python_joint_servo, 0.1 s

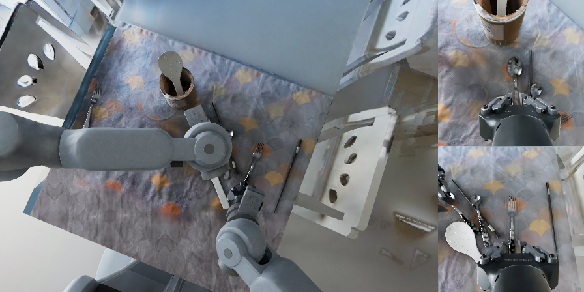R joints 1 36 -71 115 122 -13 61, 444 -196 48, 42 0 -91, 0 -100 0, 20. L joints -5 -80 63 -73 -158 -22 -79, 524 -48 61, 19 8 -98, 67 -73 7, 18. Camera 419 -117 893, 12 5 -99, 36 -93 0
right.servo_j([0.015, 0.620, -1.241, 2.013, 2.124, -0.232, 1.070])
right.gripper.move(0.020)
left.servo_j([-0.085, -1.397, 1.096, -1.269, -2.759, -0.382, -1.378])
left.gripper.move(0.018)

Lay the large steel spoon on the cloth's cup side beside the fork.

right.servo_j([0.048, 0.602, -1.221, 2.050, 2.161, -0.251, 1.098])
left.servo_j([-0.053, -1.414, 1.053, -1.234, -2.731, -0.380, -1.402])
